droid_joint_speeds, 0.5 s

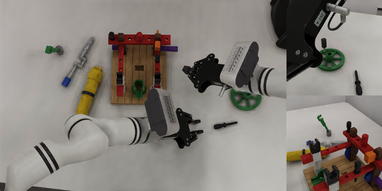R joints 42 92 -129 -48 -54 -46 91, 438 -63 107, 27 74 -62, 94 -34 0, 0. L joints -25 -119 129 75 122 35 -137, 313 -98 55, 24 -72 -65, -95 -32 0, 20. Camera 105 10 1018, 27 3 -96, 10 -99 0

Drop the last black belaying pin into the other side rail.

[0.00, 0.00, 0.00, 0.00, 0.00, 0.00, 0.00, 1.00, -0.35, -0.14, 0.13, -0.49, -0.26, -0.30, 0.07, 0.70]
